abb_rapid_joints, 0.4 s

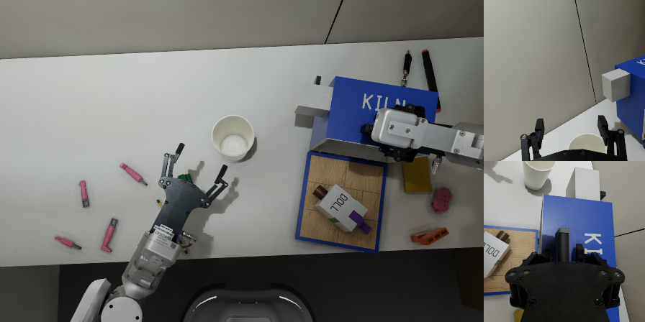R joints 85 42 -79 -59 21 13 60, 623 -217 246, 37 45 -81, 93 -15 34, 30. L joints -13 20 26 -95 -11 2 -1, 562 86 253, 90 -43 5, -41 -89 -20, 70. Camera 444 10 866, 19 1 -98, 1 -100 -1
T_ROB_R: MoveAbsJ [84.6,42.2,-79.1,-58.5,21.2,13.1,59.9], vmax, fine, tool0;
T_ROB_R: g_MoveTo 30.1;
T_ROB_L: MoveAbsJ [-13.3,20.0,25.9,-94.9,-11.4,1.7,-0.5], vmax, fine, tool0;
T_ROB_L: g_MoveTo 70.4;

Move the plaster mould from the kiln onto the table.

T_ROB_R: MoveAbsJ [85.2,43.3,-79.1,-59.8,21.1,13.7,60.2], vmax, fine, tool0;
T_ROB_R: g_MoveTo 30.2;
T_ROB_L: MoveAbsJ [-14.6,20.3,25.2,-93.2,-12.3,1.2,-1.8], vmax, fine, tool0;
